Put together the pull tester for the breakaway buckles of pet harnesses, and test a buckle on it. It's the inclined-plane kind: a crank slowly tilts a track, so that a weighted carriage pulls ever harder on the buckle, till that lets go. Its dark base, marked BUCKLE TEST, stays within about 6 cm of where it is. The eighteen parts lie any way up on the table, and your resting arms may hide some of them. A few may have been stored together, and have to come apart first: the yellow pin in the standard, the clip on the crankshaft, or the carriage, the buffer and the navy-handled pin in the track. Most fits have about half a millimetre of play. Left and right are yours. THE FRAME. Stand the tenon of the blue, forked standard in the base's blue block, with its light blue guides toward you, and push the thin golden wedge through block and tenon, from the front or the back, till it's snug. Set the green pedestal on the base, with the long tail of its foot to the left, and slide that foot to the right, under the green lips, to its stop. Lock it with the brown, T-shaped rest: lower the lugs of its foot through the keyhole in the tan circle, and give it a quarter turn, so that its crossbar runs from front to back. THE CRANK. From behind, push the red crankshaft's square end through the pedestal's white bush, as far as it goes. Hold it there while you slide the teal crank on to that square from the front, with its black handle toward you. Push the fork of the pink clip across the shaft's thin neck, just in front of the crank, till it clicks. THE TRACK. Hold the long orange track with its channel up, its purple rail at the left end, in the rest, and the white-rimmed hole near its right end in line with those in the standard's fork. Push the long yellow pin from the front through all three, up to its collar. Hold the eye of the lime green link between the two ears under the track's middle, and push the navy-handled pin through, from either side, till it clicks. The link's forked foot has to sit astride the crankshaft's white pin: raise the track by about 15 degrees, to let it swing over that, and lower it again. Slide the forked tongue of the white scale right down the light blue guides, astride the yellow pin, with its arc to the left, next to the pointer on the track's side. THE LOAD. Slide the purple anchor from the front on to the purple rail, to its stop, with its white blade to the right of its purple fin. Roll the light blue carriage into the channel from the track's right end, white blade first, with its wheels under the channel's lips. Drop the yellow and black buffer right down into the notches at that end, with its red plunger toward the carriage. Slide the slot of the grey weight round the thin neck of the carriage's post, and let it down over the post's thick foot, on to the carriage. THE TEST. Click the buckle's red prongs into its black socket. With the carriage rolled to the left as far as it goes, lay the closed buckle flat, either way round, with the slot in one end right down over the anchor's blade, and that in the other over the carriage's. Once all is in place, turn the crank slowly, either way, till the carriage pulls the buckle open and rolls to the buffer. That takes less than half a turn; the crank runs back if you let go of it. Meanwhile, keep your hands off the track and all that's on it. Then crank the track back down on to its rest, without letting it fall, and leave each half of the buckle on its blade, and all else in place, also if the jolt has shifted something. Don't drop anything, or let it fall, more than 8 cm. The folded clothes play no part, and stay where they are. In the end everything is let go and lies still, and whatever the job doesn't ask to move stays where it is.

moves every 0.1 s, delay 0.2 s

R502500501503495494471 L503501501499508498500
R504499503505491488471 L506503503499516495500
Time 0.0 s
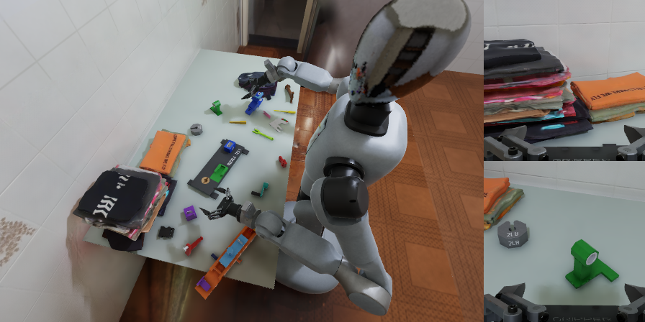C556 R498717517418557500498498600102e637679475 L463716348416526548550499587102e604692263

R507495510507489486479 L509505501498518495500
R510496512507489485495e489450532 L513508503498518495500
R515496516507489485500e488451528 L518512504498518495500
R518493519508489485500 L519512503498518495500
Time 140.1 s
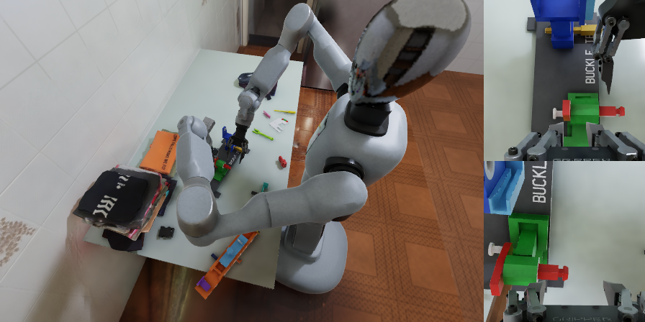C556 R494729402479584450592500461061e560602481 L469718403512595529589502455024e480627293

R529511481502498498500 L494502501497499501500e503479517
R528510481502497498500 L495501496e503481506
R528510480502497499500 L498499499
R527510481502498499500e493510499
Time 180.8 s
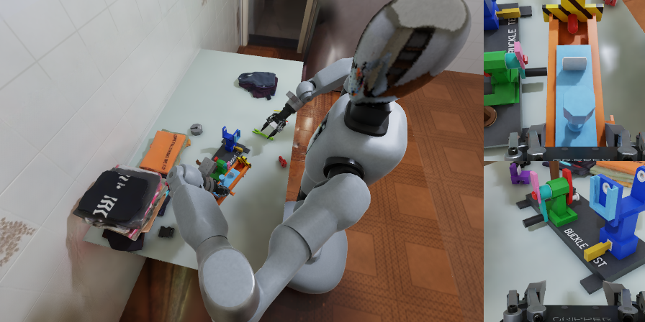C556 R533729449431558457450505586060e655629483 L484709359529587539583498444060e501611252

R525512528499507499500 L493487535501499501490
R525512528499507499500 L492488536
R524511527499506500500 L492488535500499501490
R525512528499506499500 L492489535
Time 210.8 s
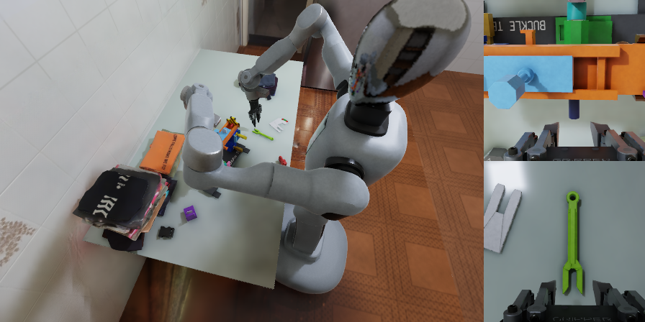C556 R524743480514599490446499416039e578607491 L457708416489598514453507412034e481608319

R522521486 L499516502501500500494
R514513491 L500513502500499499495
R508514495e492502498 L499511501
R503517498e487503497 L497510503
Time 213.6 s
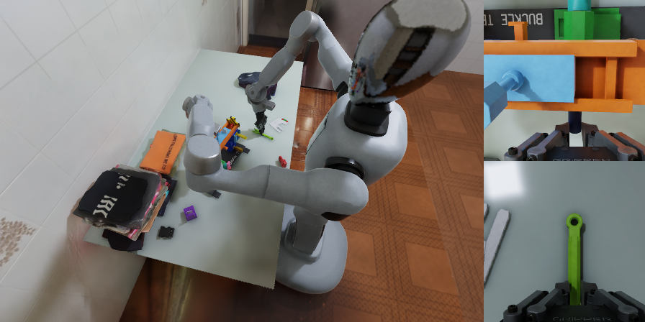C556 R533759474515598489447499415012e572610490 L455722418489598515453508412013e480617321

R500493499e497490496 L497499502
R500494499e495490495 L497499502
R499494500 L495499503
R500493499 L493499504
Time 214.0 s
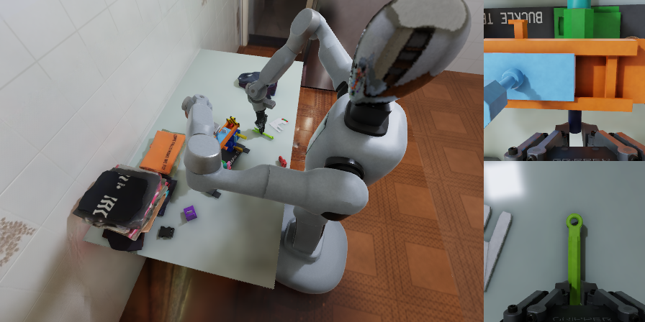C556 R533756474515598489447499415012e572608489 L454722419489598514453508412013e480617322

R500494499 L494499503
R500494499 L494499503
R501493499e497491496 L493499504
R500495499e495491495 L494499503
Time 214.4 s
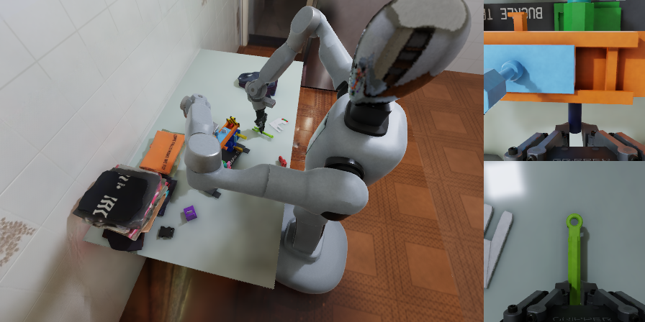C556 R533754474515598490447499415012e572605488 L453722420489598515453508412013e480618323

R499494500 L495498503e499507501
R500493500 L494498504e500507502
R499494499 L495498504
R500494499 L494498504
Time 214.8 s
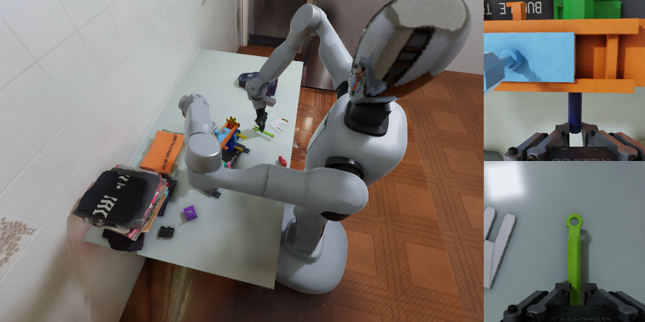C556 R533752475515598489447499415012e571603487 L451722421489598514453508412013e480619324

R501493499e497491495 L493498504
R500494499e495491494 L494498503
R499497500 L496498502
L498498502
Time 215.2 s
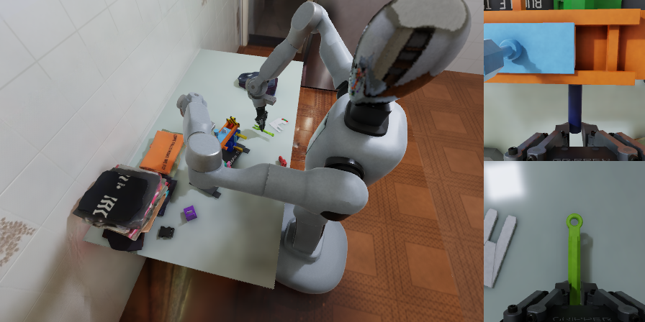C556 R533750474515598489447499415012e571601487 L449722421489598514453508412013e480620325

L498498501
L499498501
L499498501
L499498501
L499498501
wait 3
R499501496498505506490 L499500500
R497503493495509512490 L498500501
R500503490493511513490
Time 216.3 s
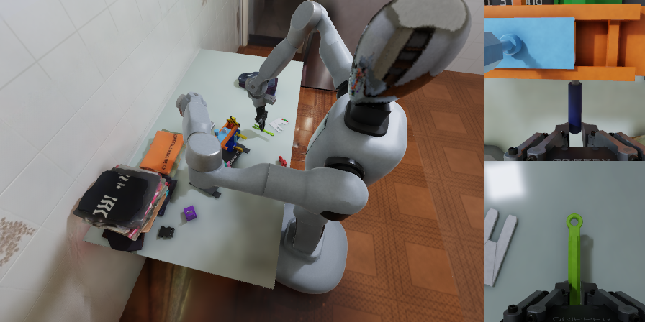C556 R532750474512599489446497416012e572600487 L449722422489598515453508412013e480620326

R498501487492511513490
R496499485492510514490
R496499484492511514490
R496497481491511513490
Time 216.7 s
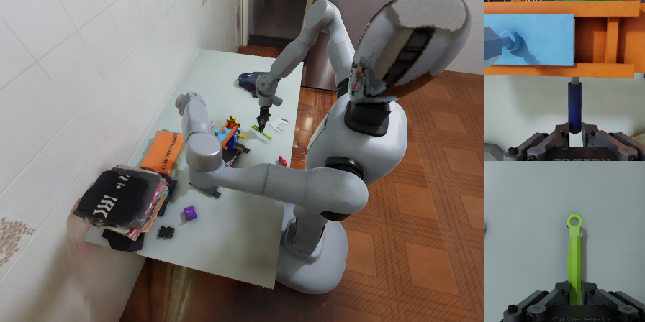C556 R530750470491597479436478426012e587603492 L448722422489598515454508412013e480620326

R495496480491510513490
R494494480491511513490
R495494479491511513490
R494492478491511513490
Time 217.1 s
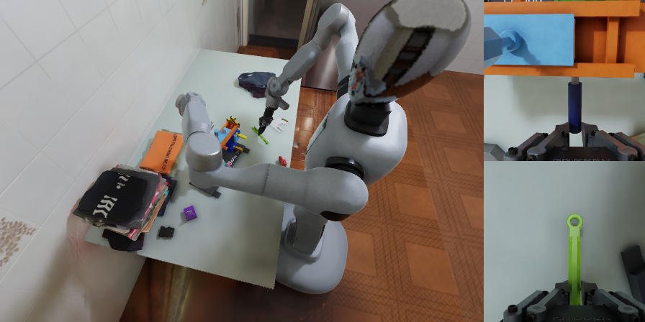C556 R527749464468590471432457440012e604609496 L448722422489598515454508412013e480620326

R494492477490511513490
R494490477490510512490
R496491477490511511490e535526495
R495490476490511511490e530524495
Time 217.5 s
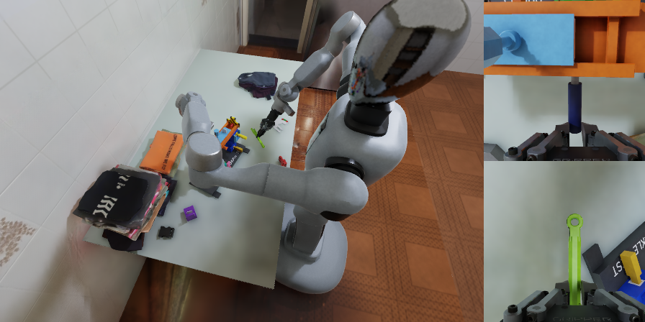C556 R524745455447578466434437458012e619617496 L448722422489598515454508412013e480620326

R495489475489511511490
R494489476489511511490
R495490476489512510490
R495491475489511509490
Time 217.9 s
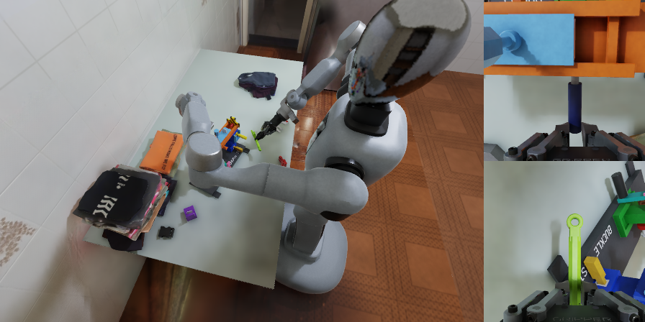C556 R521740447429562466441422479012e628625495 L448722422489598515454508412013e480620326

R494491474489511509490
R493492474489511509490
R493493473489511508490
R490493474489511508490
